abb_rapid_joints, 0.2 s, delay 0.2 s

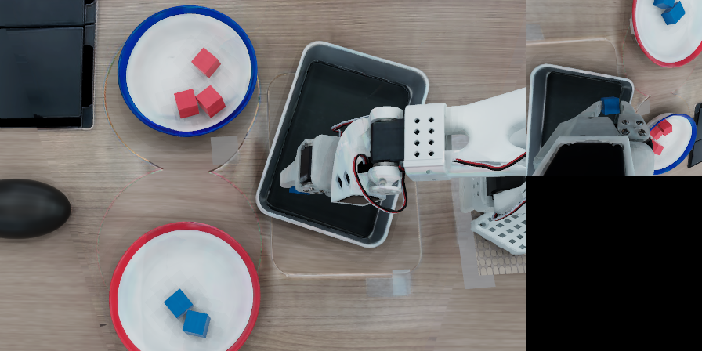R joints 0 -20 44 46 1, 202 -5 51, 32 0 -95, 95 -6 32, 21. Camera 234 124 666, 0 -21 -98, -100 -2 0
MoveAbsJ [0.4,-19.9,44.4,46.4,1.2], vmax, fine, tool0;
g_MoveTo 21.0;

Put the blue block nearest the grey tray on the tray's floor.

MoveAbsJ [2.8,-19.4,49.8,40.4,5.5], vmax, fine, tool0;
g_MoveTo 6.4;
